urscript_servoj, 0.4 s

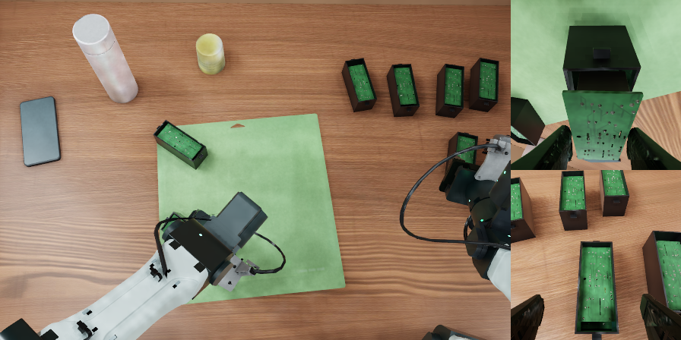R joints -18 76 24 16 -1 -3, 332 -356 93, 77 -22 -60, -27 -96 0, 71. L joints -43 78 39 -44 -25 83, 210 157 77, 35 27 -89, -80 58 -14, 34. Camera 45 49 863, 35 -1 -94, -2 -100 1
servoj([-0.3100, 1.3264, 0.4189, 0.2730, -0.0191, -0.0514]) # right
rq_move(63) # right
servoj([-0.7423, 1.3657, 0.6773, -0.7747, -0.4312, 1.4568]) # left
rq_move(163) # left

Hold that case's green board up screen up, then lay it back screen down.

rq_move(61) # right
servoj([-0.6597, 1.4902, 0.7808, -0.8042, -0.3399, 1.5370]) # left
rq_move(193) # left
